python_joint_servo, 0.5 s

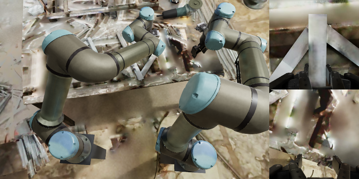R joints 72 -80 102 -112 -90 -228, 552 -344 176, 0 0 -100, 52 -86 0, 64. L joints 52 -51 79 -119 -90 -136, 646 -23 52, 0 0 -100, -99 -16 0, 36. Camera -47 -3 1017, 38 2 -92, 6 -100 1
right.servo_j([1.253, -1.390, 1.778, -1.962, -1.569, -3.986])
right.gripper.move(0.064)
left.servo_j([0.912, -0.890, 1.381, -2.073, -1.568, -2.376])
left.gripper.move(0.036)

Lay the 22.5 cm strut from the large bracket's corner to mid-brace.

right.gripper.move(0.063)
left.servo_j([0.912, -0.859, 1.395, -2.119, -1.568, -2.376])
left.gripper.move(0.000)
